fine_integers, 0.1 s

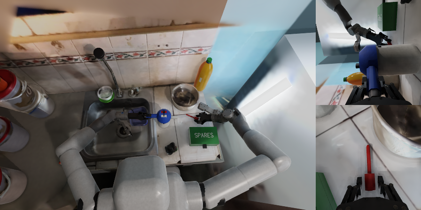R 446 -331 173, 32 56 -77, 87 -50 -1, 32. L 445 -8 280, -9 -100 0, 0 0 -100, 24. Camera 42 -45 1238, 45 -2 -89, -8 -100 -2
44584,-33079,17291,-23096,-13339,-8322,3243,44456,-811,28003,-950,-21716,21724,2399

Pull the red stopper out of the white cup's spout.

44565,-33073,17260,-23095,-13354,-8341,3406,44458,-809,28003,-923,-21722,21738,0
